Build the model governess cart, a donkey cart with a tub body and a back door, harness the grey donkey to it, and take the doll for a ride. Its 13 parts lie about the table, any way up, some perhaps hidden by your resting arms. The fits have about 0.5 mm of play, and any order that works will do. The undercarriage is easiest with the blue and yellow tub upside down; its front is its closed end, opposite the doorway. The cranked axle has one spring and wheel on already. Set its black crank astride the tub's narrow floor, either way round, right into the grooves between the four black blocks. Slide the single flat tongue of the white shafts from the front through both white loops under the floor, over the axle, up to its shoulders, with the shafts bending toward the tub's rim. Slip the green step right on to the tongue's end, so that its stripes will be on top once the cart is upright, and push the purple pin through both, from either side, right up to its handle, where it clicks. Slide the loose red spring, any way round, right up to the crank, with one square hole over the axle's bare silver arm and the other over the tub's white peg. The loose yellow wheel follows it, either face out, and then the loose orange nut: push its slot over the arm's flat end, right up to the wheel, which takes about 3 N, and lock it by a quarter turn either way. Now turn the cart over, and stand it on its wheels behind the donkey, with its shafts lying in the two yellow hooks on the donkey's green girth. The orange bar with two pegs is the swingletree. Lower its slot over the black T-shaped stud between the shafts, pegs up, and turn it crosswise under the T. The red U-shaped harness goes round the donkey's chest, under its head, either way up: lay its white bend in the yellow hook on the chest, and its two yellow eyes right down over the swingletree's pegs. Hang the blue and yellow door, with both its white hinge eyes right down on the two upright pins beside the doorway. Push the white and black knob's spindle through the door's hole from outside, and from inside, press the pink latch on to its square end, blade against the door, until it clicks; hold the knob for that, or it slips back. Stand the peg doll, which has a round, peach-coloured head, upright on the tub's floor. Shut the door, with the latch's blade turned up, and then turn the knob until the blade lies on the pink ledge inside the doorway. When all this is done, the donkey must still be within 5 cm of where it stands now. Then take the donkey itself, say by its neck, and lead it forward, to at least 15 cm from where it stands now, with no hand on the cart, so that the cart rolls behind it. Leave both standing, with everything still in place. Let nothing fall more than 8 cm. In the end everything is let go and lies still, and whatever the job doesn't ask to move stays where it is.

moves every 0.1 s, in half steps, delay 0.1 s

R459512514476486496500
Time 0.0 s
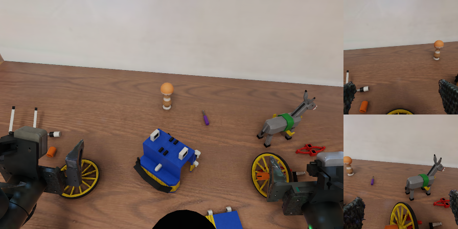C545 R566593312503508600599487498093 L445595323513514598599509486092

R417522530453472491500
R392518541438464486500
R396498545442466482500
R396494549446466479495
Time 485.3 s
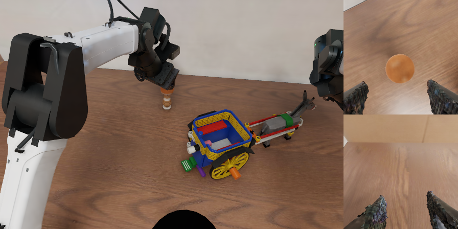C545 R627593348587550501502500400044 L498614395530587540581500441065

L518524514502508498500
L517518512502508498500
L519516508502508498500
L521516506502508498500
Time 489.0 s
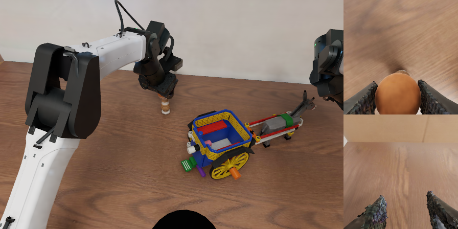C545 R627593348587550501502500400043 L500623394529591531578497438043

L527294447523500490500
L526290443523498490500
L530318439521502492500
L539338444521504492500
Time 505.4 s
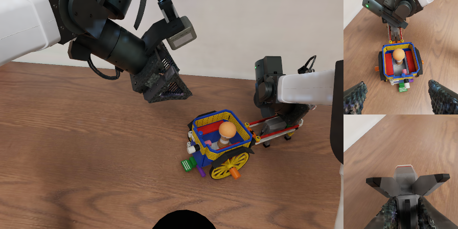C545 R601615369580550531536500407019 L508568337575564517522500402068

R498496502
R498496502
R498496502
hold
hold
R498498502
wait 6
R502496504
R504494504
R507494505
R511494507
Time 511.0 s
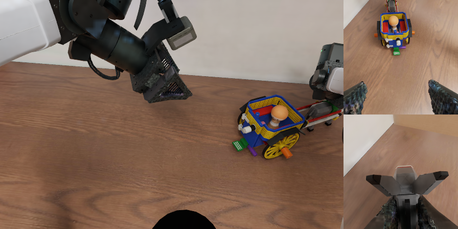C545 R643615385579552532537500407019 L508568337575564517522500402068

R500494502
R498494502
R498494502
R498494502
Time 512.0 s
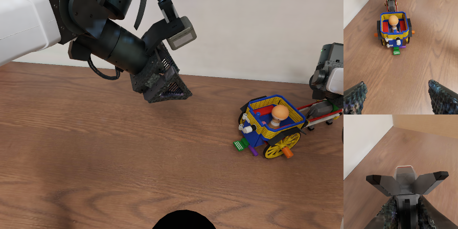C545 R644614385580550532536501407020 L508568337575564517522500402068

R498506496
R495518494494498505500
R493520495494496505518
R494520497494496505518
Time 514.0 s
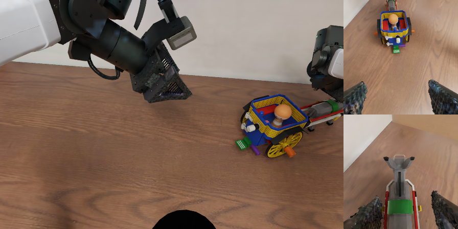C545 R632601379577557528538495407054 L508568337575564517522500402068

R485364508519504490500
R493406507517504490500
R496446502511504493500
R498462500507504493500
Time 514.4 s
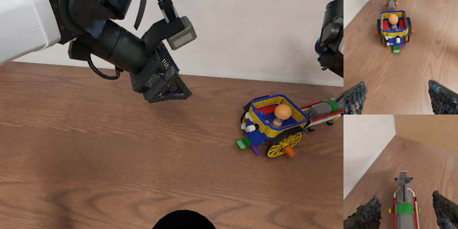C545 R630587379578554531537499407056 L508568337575564517522500402068

R498462502507504493500
R498462502507504493500
R496464502508504495500
R496474502506502495500
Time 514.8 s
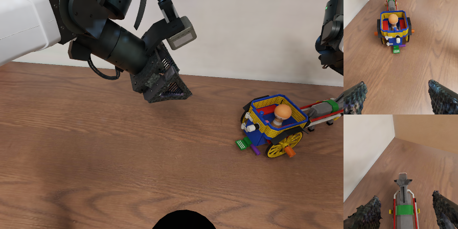C545 R630585379579553530537499407056 L508568337575564517522500402068

R498486500
R500492500
R502492500
R500494500
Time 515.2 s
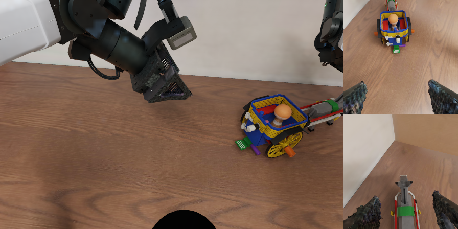C545 R630583379580552530536500407056 L508568337575564517522500402068

R500494500
hold
hold
R500504500
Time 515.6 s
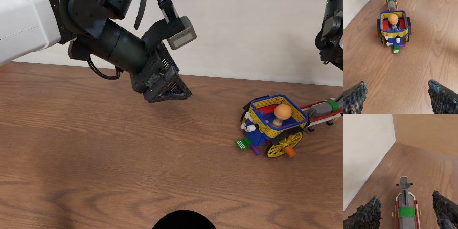C545 R630581379580551531536501407056 L508568337575564517522500402068

R500506500
R500506500
R500506500
R500506500
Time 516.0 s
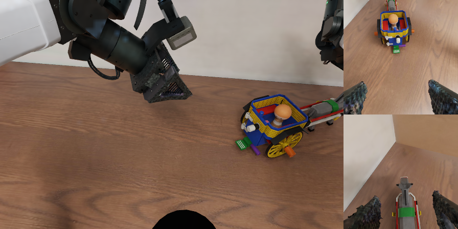C545 R630581380580551531536501407056 L508568337575564517522500402068

R500506500
R500506500
R500506500
R500506500
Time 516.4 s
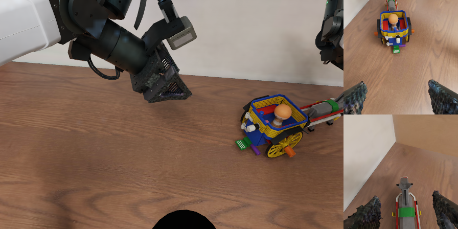C545 R630581380580551531536501407056 L508568337575564517522500402068

R500506500
R500506500
R500506500
R500506500
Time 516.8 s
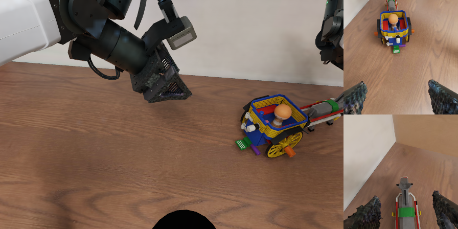C545 R630581380580551531536501407056 L508568337575564517522500402068

R500506500
R500506500
R500506500
R500506500
R500504500
done
